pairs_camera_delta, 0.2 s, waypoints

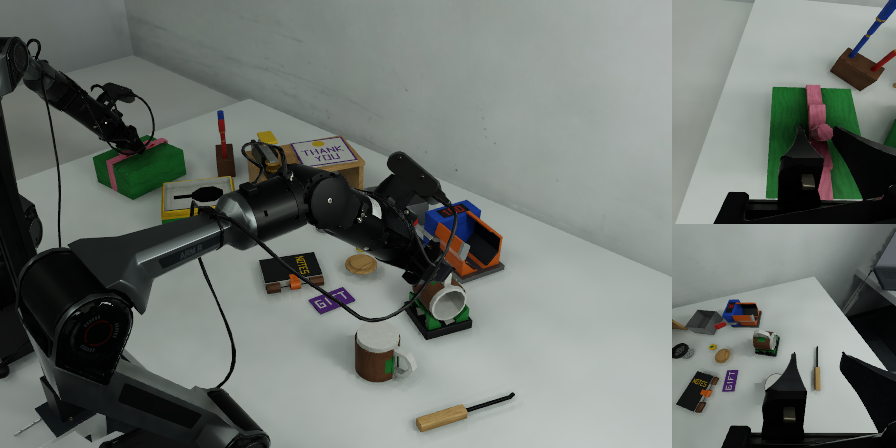R 116 42 837, 65 34 69, 49 51 -71, 57. L -450 -176 1481, 41 39 83, 78 33 -54, 39. Camera 738, -1 -84 -54

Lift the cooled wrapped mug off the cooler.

R: position x=+24 y=+2 z=+72 rotation rx=-2.9 ry=+0.7 rz=+8.2 grip=+11 | L: position x=-7 y=-15 z=-26 rotation rx=+0.9 ry=+0.3 rz=+0.1 grip=+1
